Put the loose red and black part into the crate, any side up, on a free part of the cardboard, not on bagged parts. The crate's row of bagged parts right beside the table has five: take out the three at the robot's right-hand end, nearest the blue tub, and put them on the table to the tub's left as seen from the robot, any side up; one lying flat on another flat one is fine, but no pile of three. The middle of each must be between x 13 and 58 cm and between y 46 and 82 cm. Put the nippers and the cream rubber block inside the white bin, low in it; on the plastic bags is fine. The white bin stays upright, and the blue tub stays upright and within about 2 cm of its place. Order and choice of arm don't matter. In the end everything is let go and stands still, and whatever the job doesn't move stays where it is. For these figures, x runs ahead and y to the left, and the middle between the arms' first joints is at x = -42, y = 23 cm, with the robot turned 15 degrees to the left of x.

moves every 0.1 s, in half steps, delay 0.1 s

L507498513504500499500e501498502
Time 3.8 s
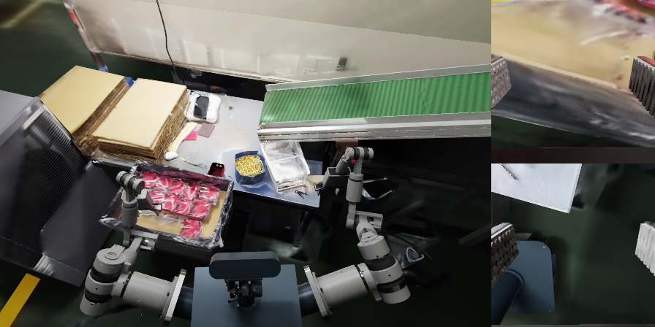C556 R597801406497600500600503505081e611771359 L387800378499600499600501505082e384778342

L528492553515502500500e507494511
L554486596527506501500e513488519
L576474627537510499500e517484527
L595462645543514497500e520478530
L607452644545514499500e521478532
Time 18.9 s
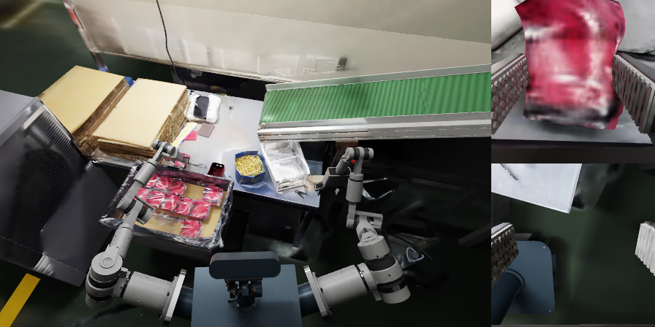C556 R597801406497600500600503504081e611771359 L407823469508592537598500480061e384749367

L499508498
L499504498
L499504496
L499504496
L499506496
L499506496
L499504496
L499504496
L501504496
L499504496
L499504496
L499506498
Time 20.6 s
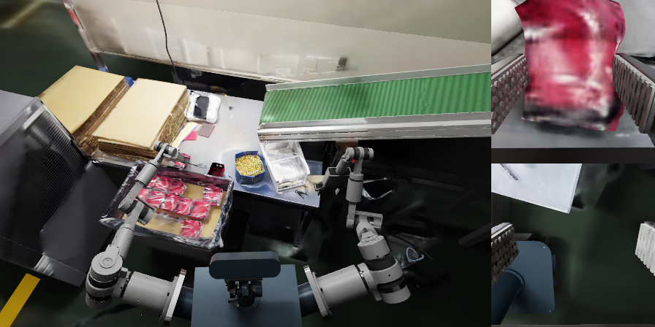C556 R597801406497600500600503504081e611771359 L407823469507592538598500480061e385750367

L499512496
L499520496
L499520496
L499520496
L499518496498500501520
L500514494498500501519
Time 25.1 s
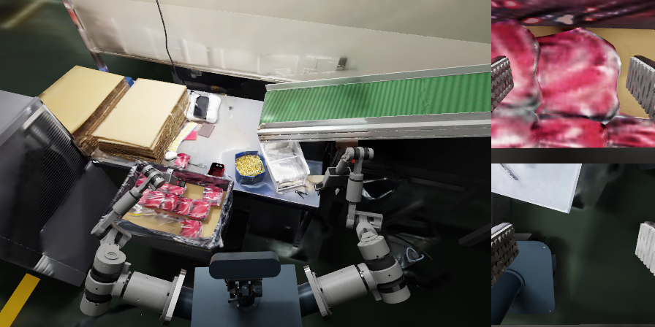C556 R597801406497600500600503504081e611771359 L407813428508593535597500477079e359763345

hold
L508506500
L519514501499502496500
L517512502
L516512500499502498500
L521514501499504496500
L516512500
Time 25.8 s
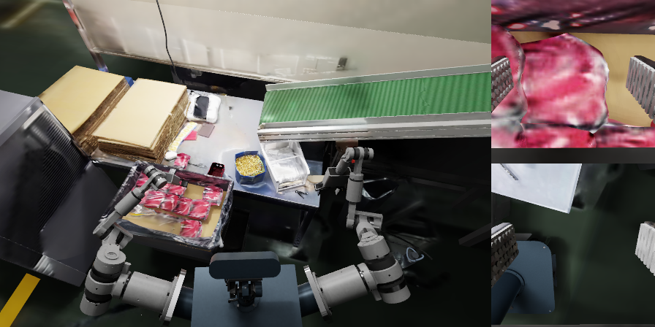C556 R597801406497600500600503504081e611771359 L411815429511593536597498476079e361764346

L515512502
L521514503499502498500
L516512500
L506514498
L502518499
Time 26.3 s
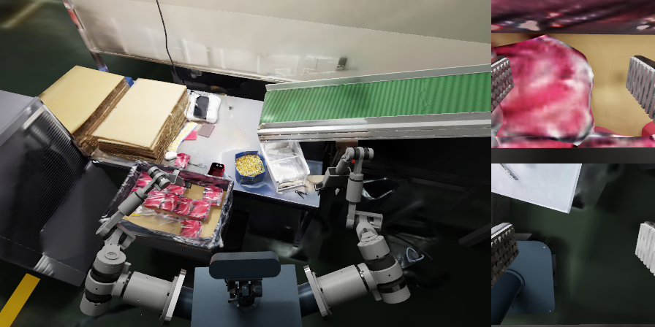C556 R597801406497600500600503504081e611771359 L415818430513593535597496475079e363765346

L500512500
L505504497
L511502495
L511502495
L511500495
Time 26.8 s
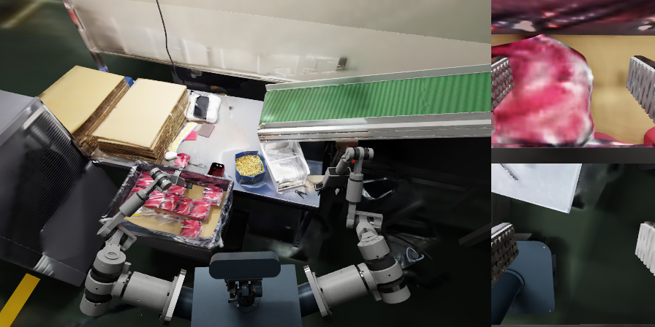C556 R597801406497600500600503504081e611771359 L417820430513593536597496474079e364766345

L509488496
L503478497
L501472502
L501470502
L501474502
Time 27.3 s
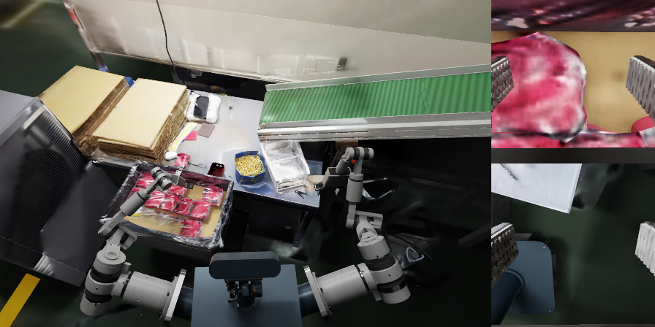C556 R597801406497600500600503504081e611771359 L418816428513593534597496474079e364765347

L501486502
L500496500
hold
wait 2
L482510501e492502492
L451530500502496506500e477506477
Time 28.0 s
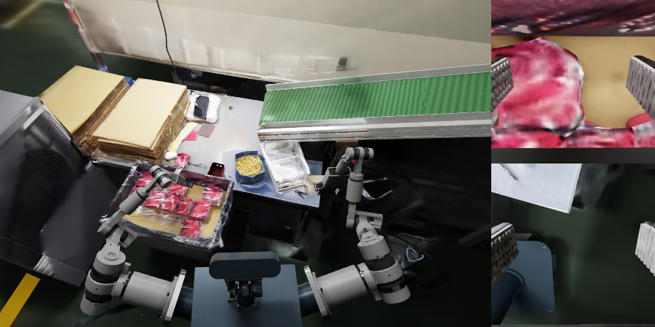C556 R597801406497600500600503504081e611771359 L418814428513593535597496474079e364764347

L444534498503496510500e475506475
L470520495500498506500e488504487
L493506498
hold
hold
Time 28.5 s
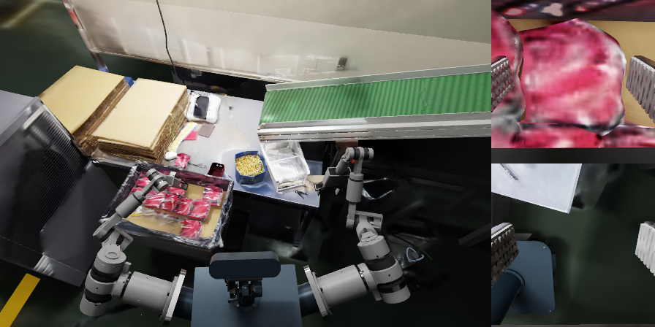C556 R597801406497600500600503504081e611771359 L409819428508593535597500477079e360765344

hold
L502500501
L504500501
L502506501
L502512499
L499514498
L500514500
L500518500
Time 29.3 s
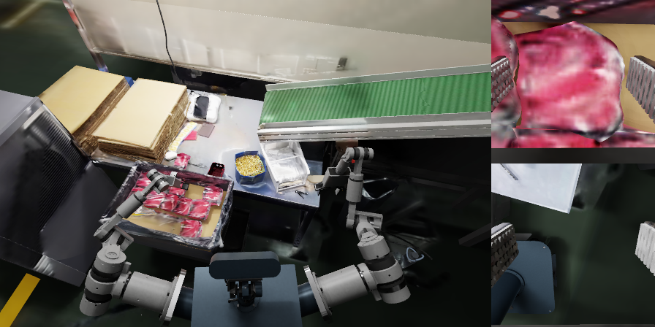C556 R597801406497600500600503504081e611771359 L410821429509593536597500476079e361766344

L500522500
L499518498
L499516498
L502516499
L499516498
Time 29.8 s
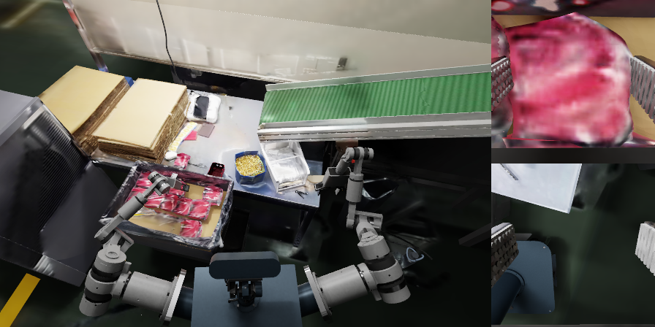C556 R597801406497600500600503504081e611771359 L410825429509593536597500476079e361767342

L499510498
L500504500500502500495
L500502500500502500495
L500500500500500500495
L500500500500500500490
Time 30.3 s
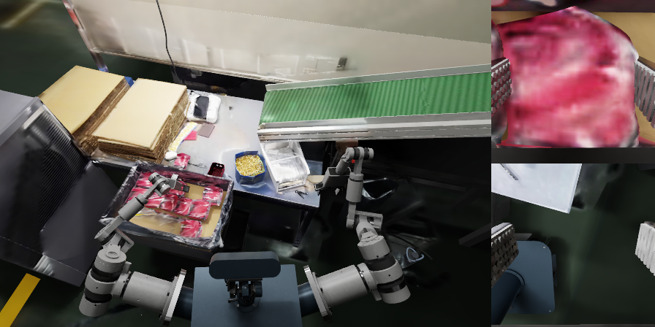C556 R597801406497600500600503504081e611771359 L410827429509593536597500476073e361768342

L500500500500500500490
L500500500500500500490
L500500500500500500495
L500500500500500500495
L500488500500500500495
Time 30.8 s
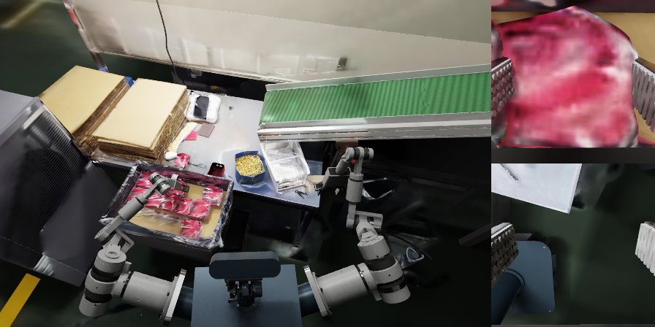C556 R597801406497600500600503504081e611771359 L410827429509593536597500476072e361767342

L499478498500500500505
L502472499
L501470502
L501478502
L501490502
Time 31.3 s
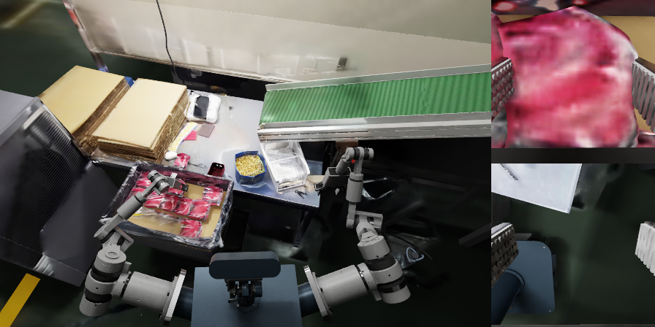C556 R597801406497600500600503504081e611771359 L410822428509593535597500476072e361766343

hold
hold
hold
L499448502e490476519
L494352500500498500500e477428554
L489334499e473416556
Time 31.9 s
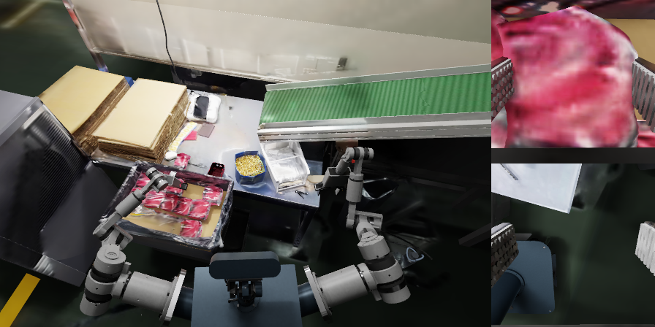C556 R597801406497600500600503504081e611771359 L409808427508594534597500477072e360762346

L493408506e485454529
L499478502
L500500500
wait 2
L500500506e503500503
L501500527e511496512
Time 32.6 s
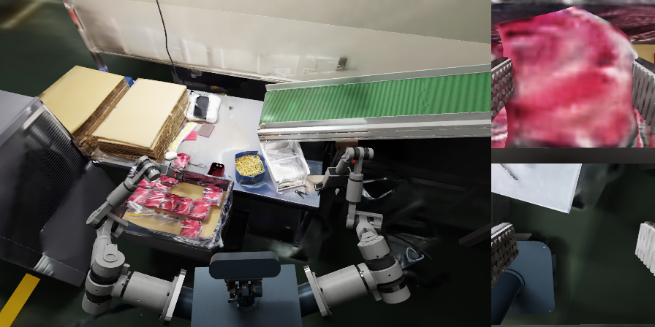C556 R597801406497600500600503504081e611771359 L408796428508593536597500477072e358753354

L503500551502498499500e524492521
L502496572501496498500e535486530
L503496584e543480538
L501494593501496498500e550476543
L501496591e552472542
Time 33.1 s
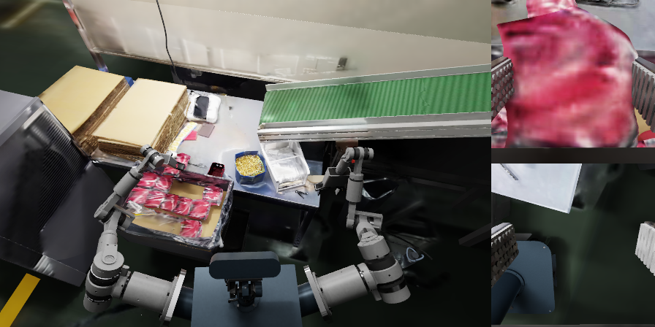C556 R597801406497600500600503504081e611771359 L408796447509593536598499479072e366749360

L501498584e554468542
L499498577501498502500e554466540
L498498565e550468535
L500498548e544472528
L500500533498500501500e534476520
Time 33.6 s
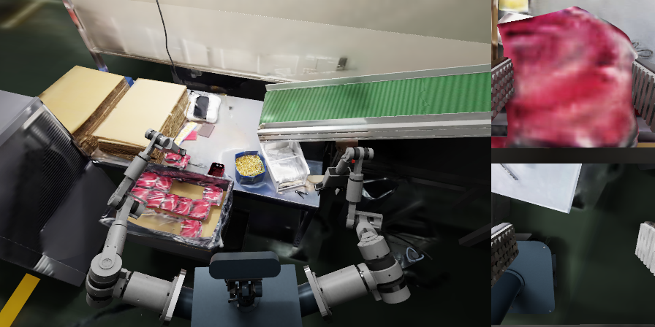C556 R597801406497600500600503504081e611771359 L407796465507593537598500481072e377743369

L501498520e522482515
L502498508e510492506
hold
hold
hold
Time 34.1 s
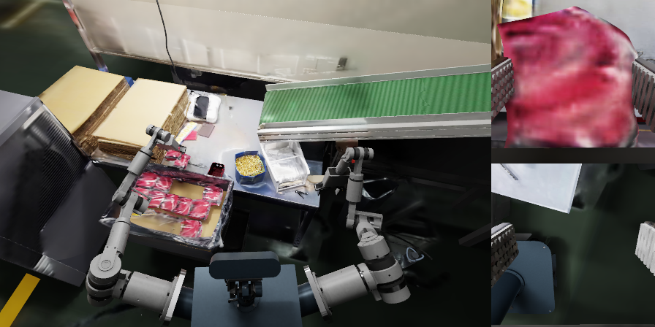C556 R597801406497600500600503504081e611771359 L406797468507593536598500481072e381740371

hold
L502524506e508502500
L505574519e521510501
L502610524e531514500
L493594512e527514499
L494540502e512506499
L500508500
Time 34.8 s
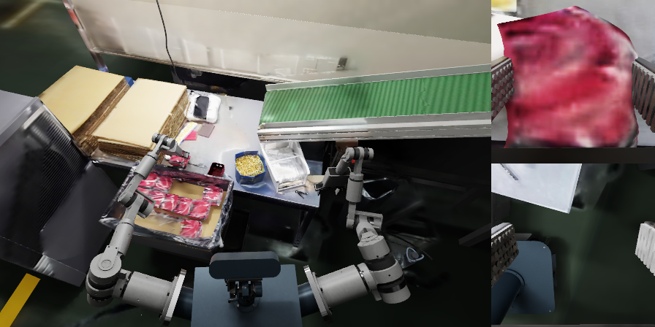C556 R597801406497600500600503504081e611771359 L406815472507593536598500481072e386743371

hold
hold
hold
L500508500
L500516500
L500516500
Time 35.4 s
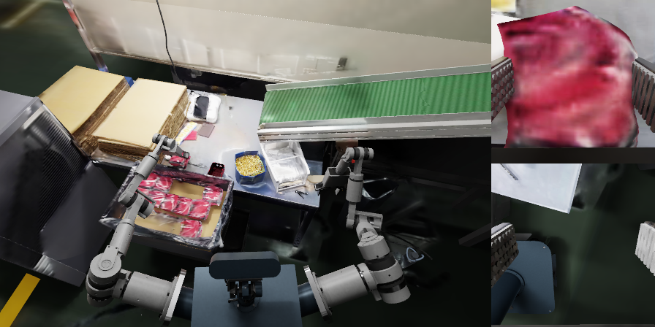C556 R597801406497600500600503504081e611771359 L407816473507593537598500481072e386743371

L500512500
L499506498500500500514
L502500499500500500509
L500500500500500500508
hold
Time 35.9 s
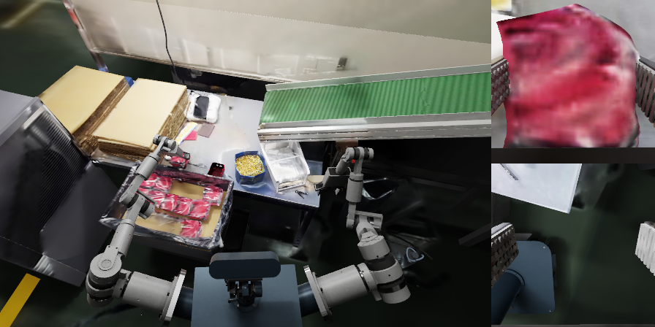C556 R597801406497600500600503504081e611771359 L407817473507593537598500480077e387744371

hold
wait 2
L500490500
L500478500
L502472499
L500480500
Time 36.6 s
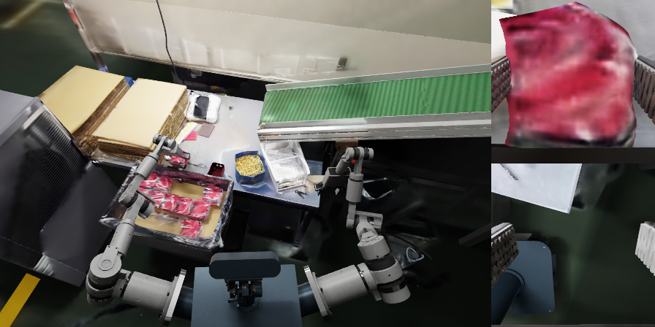C556 R597801406497600500600503504081e611771359 L407815472507593536598500480078e386743371

L498480501
L498474501
L501470502
L501480502
L501492502
